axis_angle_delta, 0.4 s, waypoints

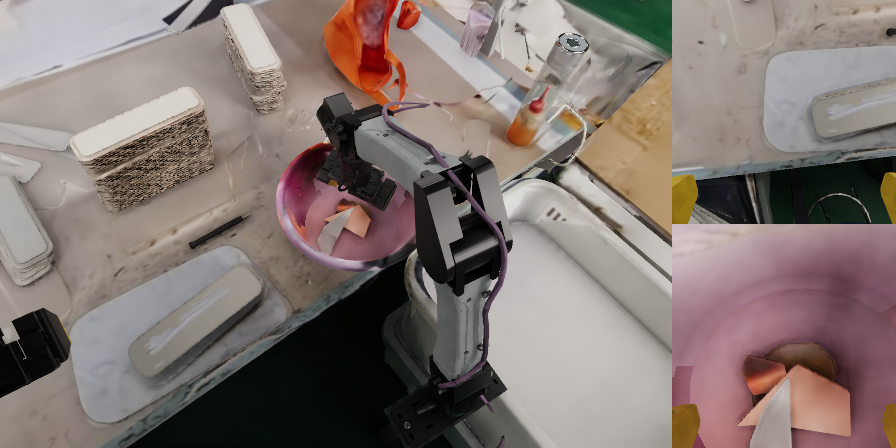R 415 -282 83, 14 -19 -97, -84 -54 -1, 92. L 274 278 312, 47 0 -88, 3 -100 1, 94. Camera 9 22 811, 42 -27 -86, -48 -88 4

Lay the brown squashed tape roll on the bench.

right position: 0.2 -0.1 -6.4; rotation: -0.60 0.75 -0.27 1.9; gripper: 9.2
left position: 0.0 0.0 0.0
